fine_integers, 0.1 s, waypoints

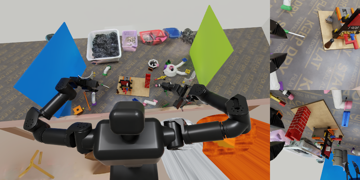R 411 -252 206, 58 69 -44, 7 50 87, 26. L 457 269 127, 28 -37 -89, -91 18 -36, 31. Camera -167 -34 1178, 49 0 -87, -3 -100 -1
41094,-25223,20632,4926,22532,12757,2632,45654,26900,12744,18610,-24106,7448,3073

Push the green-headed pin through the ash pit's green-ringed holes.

41093,-25256,20640,4934,22517,12755,2720,48067,26968,11535,18616,-24190,7343,2998
